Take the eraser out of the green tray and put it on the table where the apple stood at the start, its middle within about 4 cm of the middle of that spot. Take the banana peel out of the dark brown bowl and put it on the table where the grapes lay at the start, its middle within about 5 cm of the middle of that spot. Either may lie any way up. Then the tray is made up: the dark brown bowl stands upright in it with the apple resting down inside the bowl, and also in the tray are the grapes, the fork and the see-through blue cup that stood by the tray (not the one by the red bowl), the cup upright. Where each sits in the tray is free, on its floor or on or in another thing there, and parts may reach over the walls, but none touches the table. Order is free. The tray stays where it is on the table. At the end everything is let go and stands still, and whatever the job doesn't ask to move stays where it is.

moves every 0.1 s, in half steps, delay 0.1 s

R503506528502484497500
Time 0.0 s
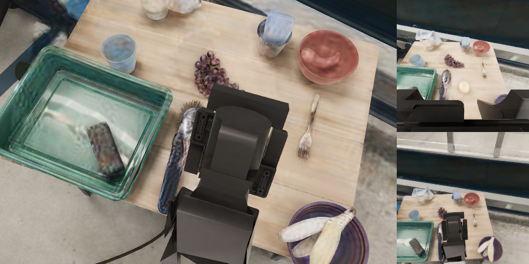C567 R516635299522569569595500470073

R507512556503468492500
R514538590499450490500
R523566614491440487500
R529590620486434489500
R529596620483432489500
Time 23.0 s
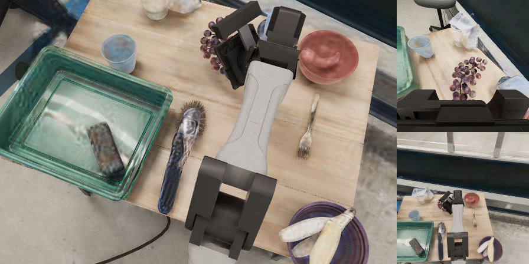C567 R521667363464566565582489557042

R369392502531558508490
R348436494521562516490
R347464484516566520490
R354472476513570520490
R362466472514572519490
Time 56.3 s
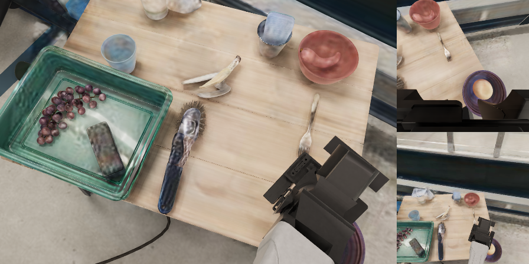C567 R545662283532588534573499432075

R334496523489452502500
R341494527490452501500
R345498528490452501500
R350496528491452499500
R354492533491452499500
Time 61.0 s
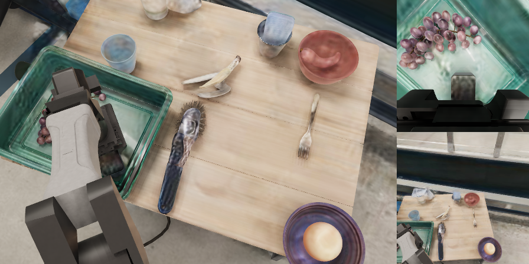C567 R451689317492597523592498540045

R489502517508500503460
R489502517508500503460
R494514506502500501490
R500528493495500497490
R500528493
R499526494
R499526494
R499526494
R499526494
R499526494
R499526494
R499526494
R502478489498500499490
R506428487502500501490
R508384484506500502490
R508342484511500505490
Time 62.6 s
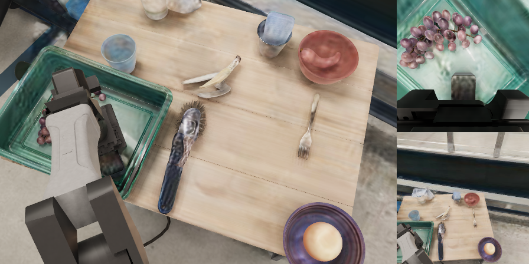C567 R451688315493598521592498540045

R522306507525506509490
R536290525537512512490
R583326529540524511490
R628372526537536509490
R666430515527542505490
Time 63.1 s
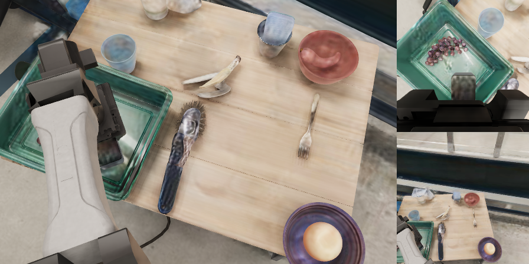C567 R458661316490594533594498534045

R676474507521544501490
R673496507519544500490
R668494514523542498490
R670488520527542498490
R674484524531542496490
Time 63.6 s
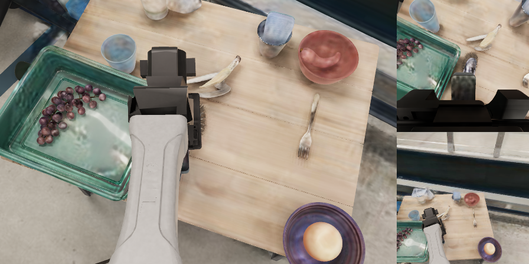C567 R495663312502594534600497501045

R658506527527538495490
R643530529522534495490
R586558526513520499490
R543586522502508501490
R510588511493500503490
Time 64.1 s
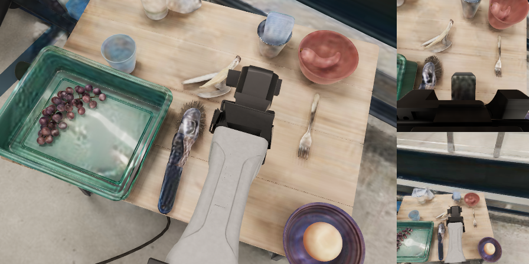C567 R522669312512592536597497476045

R497574505491498504490
R500546512496498502490
R501532517500500500490
R503526518503500499490
R503524518503500499490
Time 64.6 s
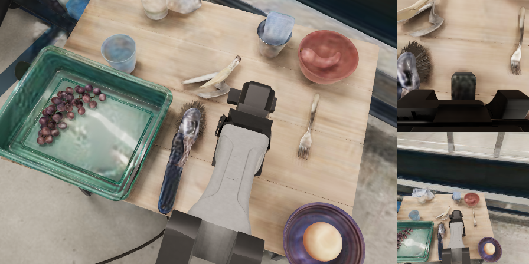C567 R522686308508597523597498476045

R501524517503500499490
R502526515502500501490
R500526507500500500490
R498526503497500501490
R499524502
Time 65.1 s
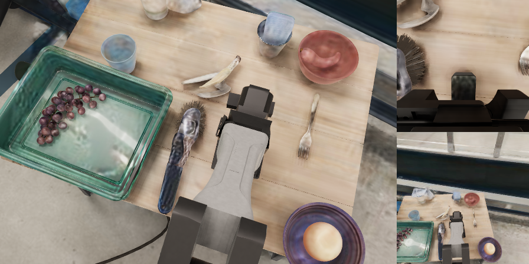C567 R522690307506598520597498476045

R498522503
R498522503
R498522503
R498522503
R498522503
R498522503
R498522503
R503500502503500499514
R506478502506502499505
R506474502506502499513
R504470500506500499508
R504456498505502496506
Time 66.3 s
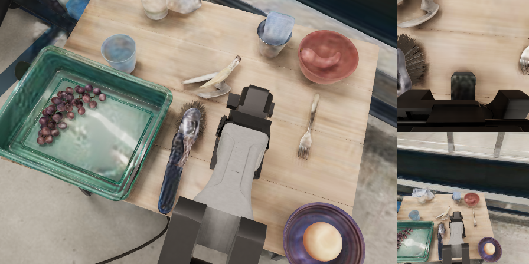C567 R522690307506598519597498476051

R505440496505502496500
R526402488512514484500
R546364487521524471500
R587348467528542452505
R617356442530560438505
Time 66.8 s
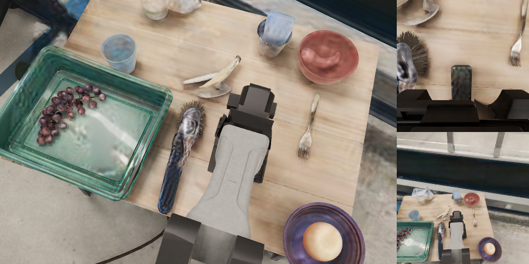C567 R523681303511598519596495473058

R629378411523570434516
R628398399519572436513
R612412412516564444507
R599418425519556448500
R571458455511540464500
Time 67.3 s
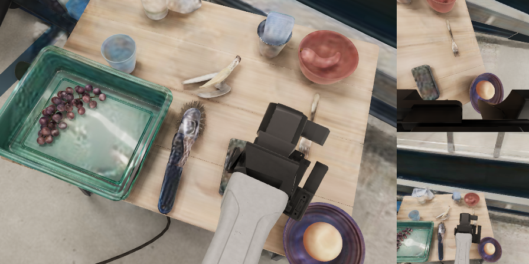C567 R542663286548587516575470441075

R547496478503526481500
R527518498498514492500
R517528506498508496500
R516518508500508496500
R516504508506508494500
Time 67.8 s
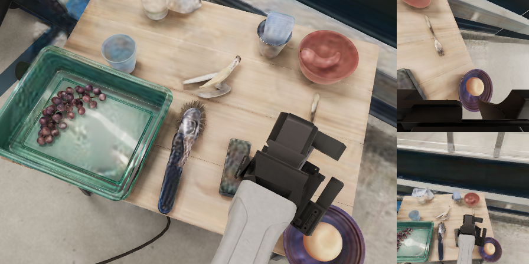C567 R547665281554584507567462436075

R517492511510508492500
R517490511510506492500
R517490511510506492500
R517490511510506492500
R517490511510506492500
R517490511510506492500
R515490510510506492500
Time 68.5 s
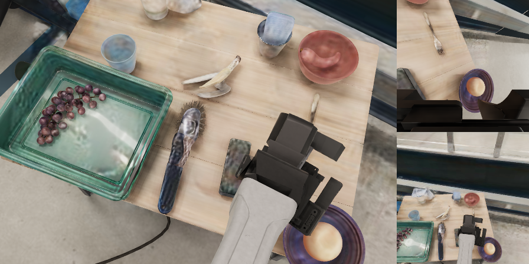C567 R547666281553584507567462436075

R513492506506506494500
R508494503503504495500
R504494500
R503494499
R503496499
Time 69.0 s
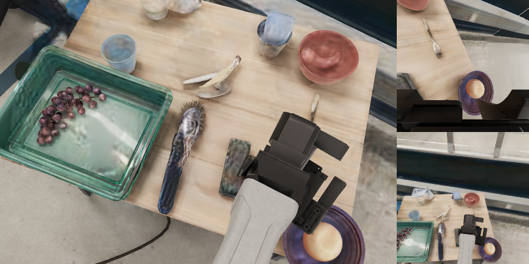C567 R549665282556583508565463434075

R502494501
R502496501
R502496501
R502496501
R502496501
R502496501
R502496501
R500496500
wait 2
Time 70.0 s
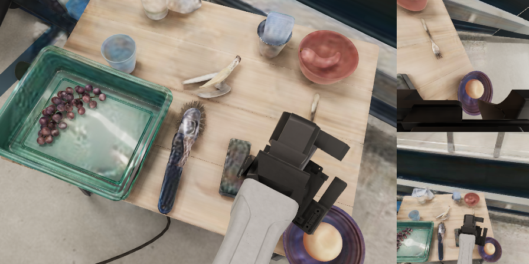C567 R549665282556582507564462433075

hold
R501520513499500502460
R503542525498498503460
R504562519491498506472
R506572506486498510493
R504564493484498511510
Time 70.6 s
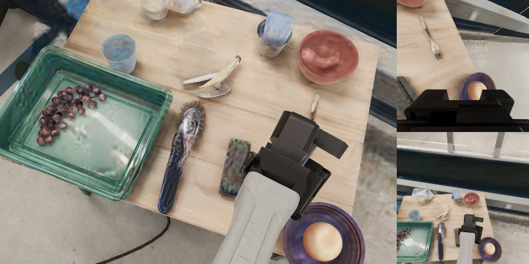C567 R550669284556583506564462433023

R501556487484496511500
R503550483486496510500
R503548481486496510500
R500536486489496510500
R497524493493496507500
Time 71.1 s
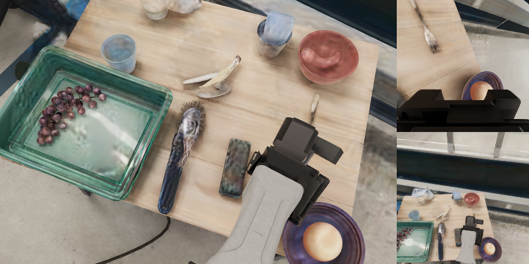C567 R551679282552585498565459436032

R497516498496496507468
R497512498496496507468
R497512498496496507482
R497512498497496505500
R497512498497496505500
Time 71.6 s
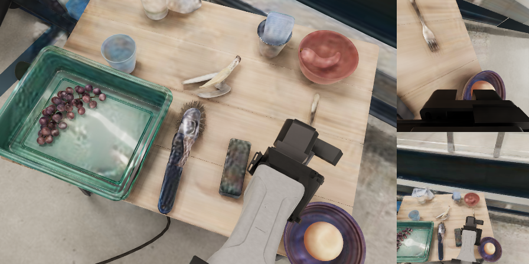C567 R551680281552586497565459437004

R497512498497496505500
R486526491494496513497
R474538486490496520497
R476538485491496518497
R479532484492496516497
R479530484492496516497
R479530484492496516497
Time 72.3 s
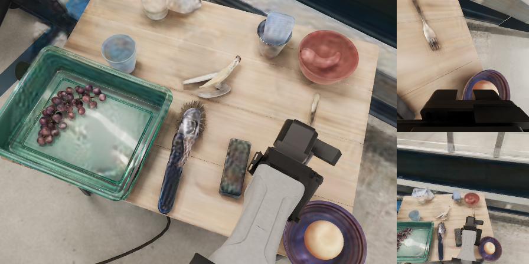C567 R551681282550586497566459437004

R479530484491496514497
R479530484491498514497
R479530484491498514497
R479530484492498516497
R479530484492496516497
R479530484492498516497
R484484488497498508497
R489438491503498502497
R473400502508486498497
R458364514515472495497
R427368544521448489497
R393392568519426488497
R363430567510414492497
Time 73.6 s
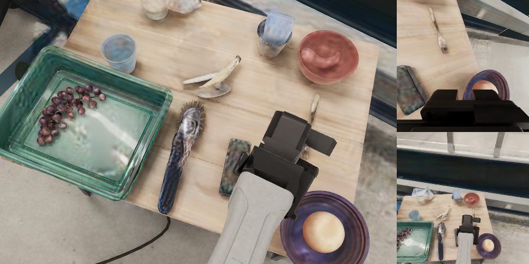C567 R544666285553584511573462444004

R353460556502410497497
R355472550500412496497
R360466553504412493497
R359454562510410492497
R357448569514408492497
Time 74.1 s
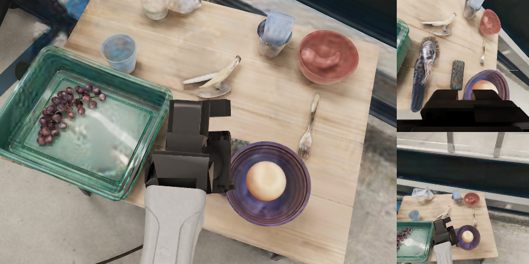C567 R514661296540583539591460492004

R355456569511408493497
R353460573510408495497
R348454577513406494497
R344452582515406495497
R340452581517404496497
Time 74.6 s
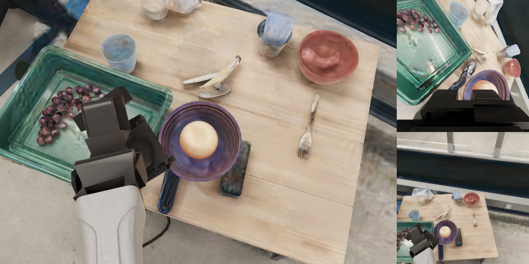C567 R485658306514582556580457543004

R339452578515404498497
R338452580517406499497
R337452582522410499497
R367494568516430501497
R398534554512448500497
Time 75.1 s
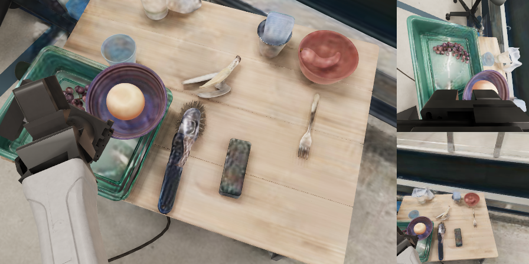C567 R456655317483580558546454576004

R442568532501470498497
R469584519498484496497
R486580503492490495497
R489568498490492494497
R486546503493492496497
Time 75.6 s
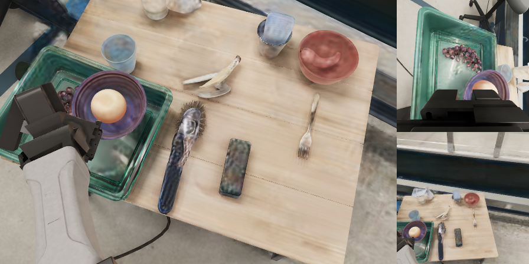C567 R449669320478583552534457583004

R485534505497492498497
R485528505497494498497
R485528505497494498497
R487530499494494498497
R488530497494494498497
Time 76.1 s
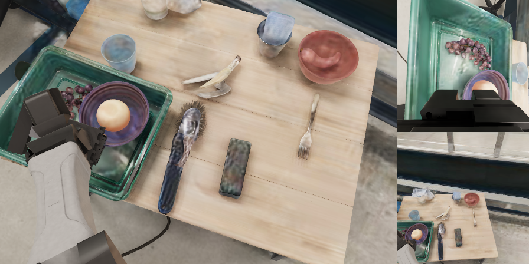C567 R450678319482587545532462587004

R494544475484494495497
R505570451472494492497
R505568451472494492497
R507566452472494492497
R507566452472494492497
R507566452472494492497
R505566454472494492497
R505566454472494492497
R507566452472494492497
R507566452472494492497
R499524468486496496514
R490480486499498502506
R491476485499498502521
R492472483499496502510
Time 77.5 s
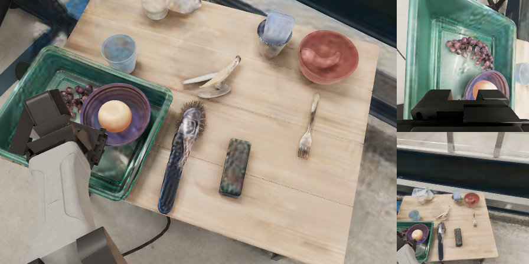C567 R450679318482588545532462587015

R492460476496498502511
R493446467
R491402477500504512500
R485360493508510521500
R489360543516532543511
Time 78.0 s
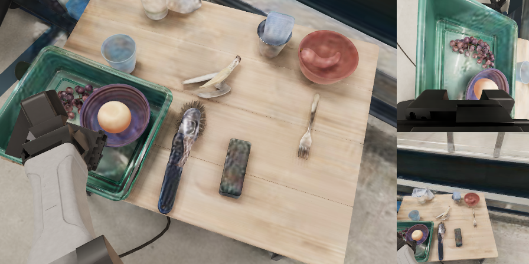C567 R450675316482588543533464587023

R497382583516550560511
R517416601512564567515
R528436610508568569508
R519448612508566569515
R512454609508564569508
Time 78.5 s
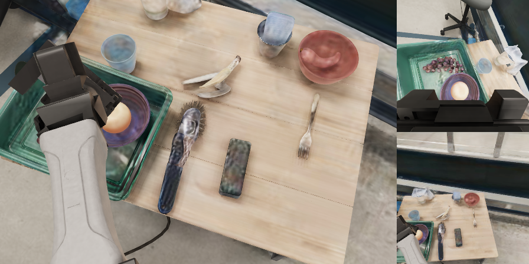C567 R455656333475575561571471564045

R513452610508564569515
R517446612510564570508
R522444615514564568519
R527446611513564565513
R522464597511552554508
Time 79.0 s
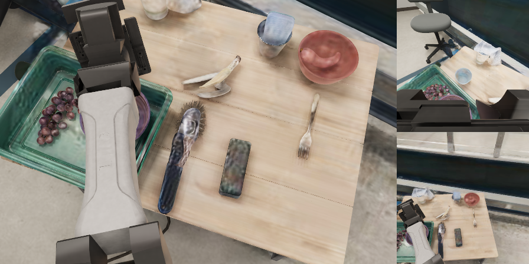C567 R462649354479562576596501527071

R520480584511542542500
R513508551504526524500
R506530525498512511500
R501522513498504503500
R501512510
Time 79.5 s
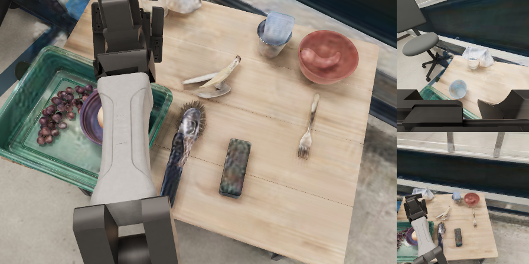C567 R465648365484556581598518507074

R500508507
R500508507
R501510506
R501510506
R501510506
R501510506
R501510506
R501510506
R501510506
R501510506
R501510506
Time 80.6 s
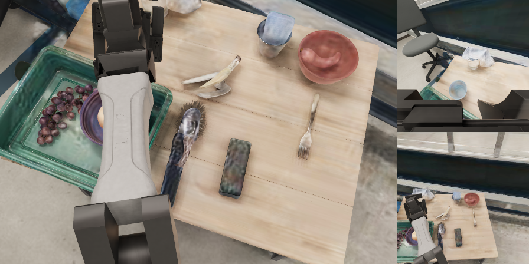C567 R465649365484555582598519507074

R501506506
R501500503
R501492503
R501488503
R501488503
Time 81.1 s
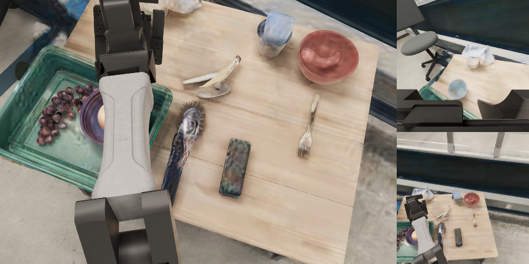C567 R465651365484557581598519507074

R501488503
R501488503
R501488503
R501488503
R502488504
R501490503
R502492501
R502496501
R502496501
R501510517500500500476
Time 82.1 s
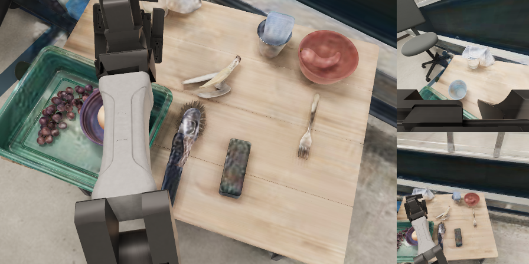C567 R465650366484556581598519507074

R498526534498500499476
R497552553494500498489
R498578556488500500510
R500590557487500499500
R501590550485500498500
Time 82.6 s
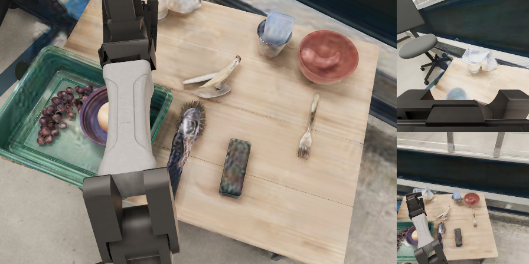C567 R464655376484554582598519507051

R496580536485500498500
R493572519485498498500
R491564499482498498500
R489560488482498498500
R486558481482498498500
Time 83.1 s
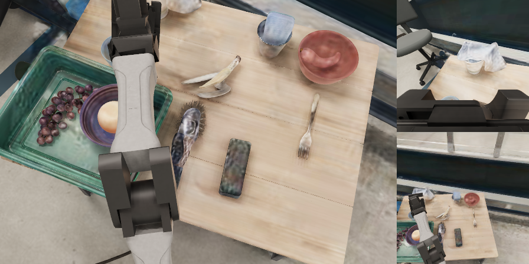C567 R464667386485557581598519505050

R483560478482498498500
R487548480485498498500
R490538482488498497500
R490528482489498498460
R489524484489498498460
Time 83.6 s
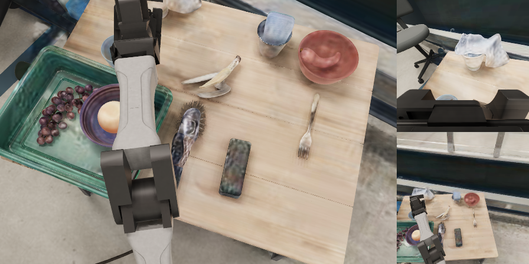C567 R464673385485560579598519504044

R487524483489498498463
R489524484489498498485
R488526481489498498500
R488526481489498498500
R488524481489498498500
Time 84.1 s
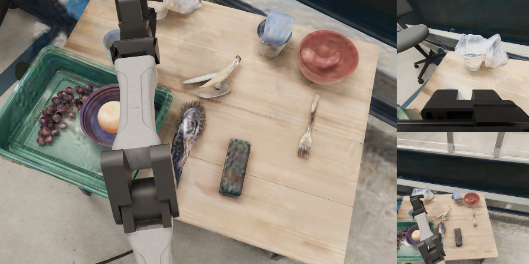C567 R464673386485560579598519504003

R493564462477498495498
R496604443464498494498
R496604443464498494498
R495602445464498494498
R495600445464498494498
R495600445464496494498
R495600445464496494498
R495600445465496492498
R495600445465496492498
R495600445465496492498
R495600445464496494498
R495600445464496494498
R495600445464496494498
R495600445465496492498
R495600445465496492498
R494508472489498498498
R493418500515500502498
R495374497524500503498
R495332492530500505498
R493282484542506505498
R491238485552510507498
R482242453554520508498
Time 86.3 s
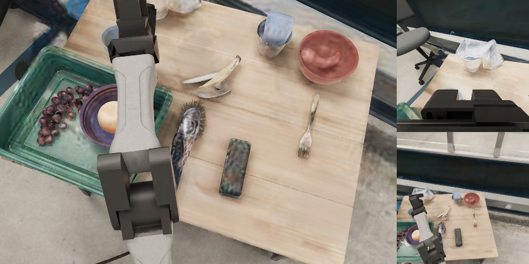C567 R465665383487557581598519503003

R469264429554528508498
R455342384538536507498
R445404366528540508498
R446462350516542508498
R451492346511546509498
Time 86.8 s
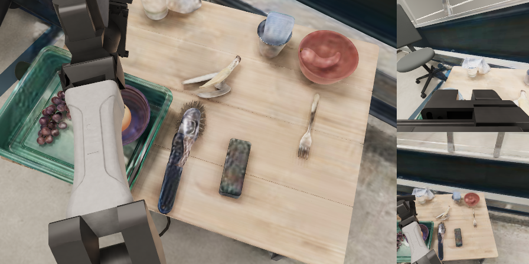C567 R457642364501544590598519490003

R460502342507548507498
R467500339507550507498
R460492342511546509498
R458492341511542509498
R466522374505528503498
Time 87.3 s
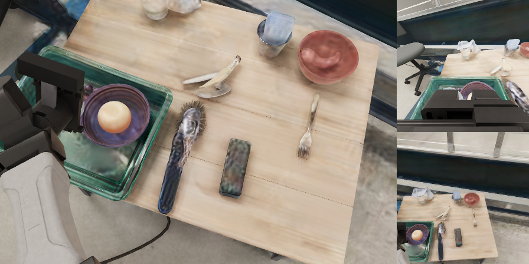C567 R443653332520547586594516469003

R477554405499518497498
R498562447494510494498
R512562474492506490498
R513554487490504489498
R511548486490502489498
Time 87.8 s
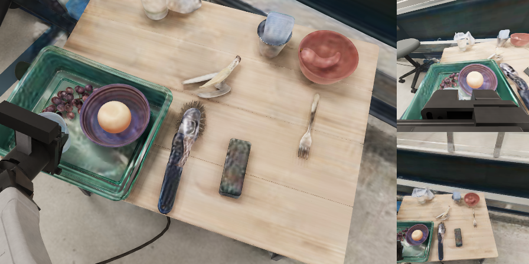C567 R436663319527549583592513463003

R510536488493502493498
R510530488493502493498
R511530486493500493498
R511532483491500492498
R514540474485496490498
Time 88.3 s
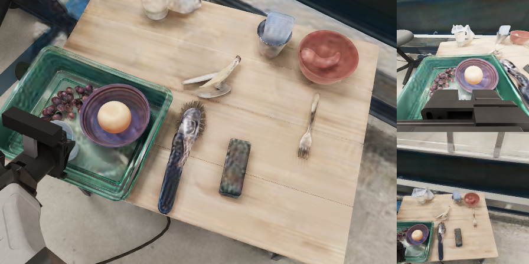C567 R437671318530551581592507462003

R516558463477494488498
R516558463477494488498
R515556462477494488498
R515556465477494488498
R515556465477494488498
R515556465476494490498
R514556464476494490498
R514556464478492491498
R514554464478492491498
R502518478487496494514
R494482491497498501506
R494476491497498501529
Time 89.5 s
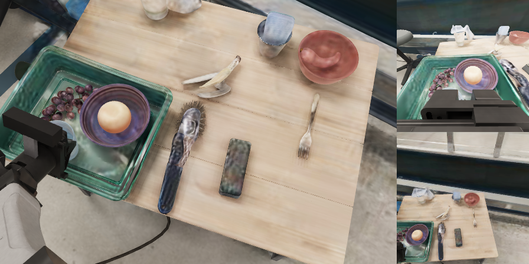C567 R437672318531551580592505461009

R493464496501498503518
R495454492501496503517
R501450484497496501500
R506410487500492504500
R506366494502488511500
